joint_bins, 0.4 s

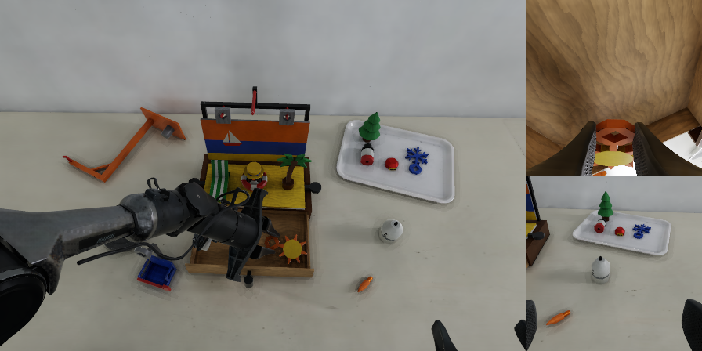R joints 2 2 1 1 21 -2, 178 -293 178, 94 3 -35, 4 -100 2, 100. L joints -32 123 -71 -60 29 -49, 353 -21 39, 15 -58 -80, 90 -26 35, 26. Camera 91 -20 628, 58 2 -81, 4 -100 0

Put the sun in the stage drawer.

128 128 128 128 128 128 255 128 128 128 128 128 128 54
